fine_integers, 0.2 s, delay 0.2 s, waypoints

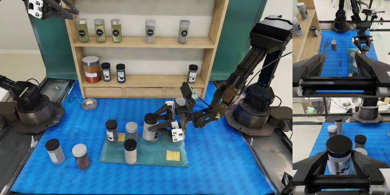R -165 -21 161, -5 98 -18, 100 5 -1, 40. L -2 227 464, -1 -94 -35, -100 1 1, 53. Camera -621 5 603, 81 -1 -59, 0 -100 2
-16470,-2066,16076,-13069,-13568,-10726,4024,-179,22747,46407,14637,-14649,10074,5298

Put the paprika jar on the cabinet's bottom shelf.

-15815,-2063,16538,-13097,-13574,-10728,2988,-275,22686,46363,14624,-14634,10079,5406
